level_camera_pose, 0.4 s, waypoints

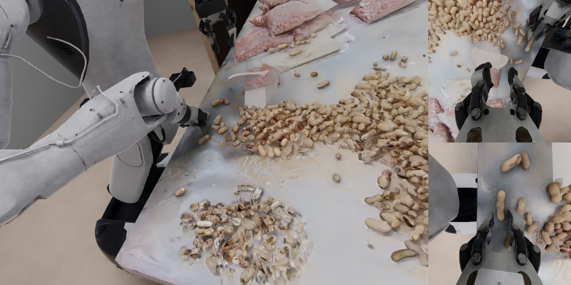R -190 455 611, 15 81 57, 97 0 -26, 26. L -65 292 698, 4 92 -40, -100 6 4, 33. Camera 476, -21 65 73, 95 31 0
R453614403515581557597500474026 L484573424504592460400506504033

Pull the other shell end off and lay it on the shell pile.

R452613402515581556597500474028
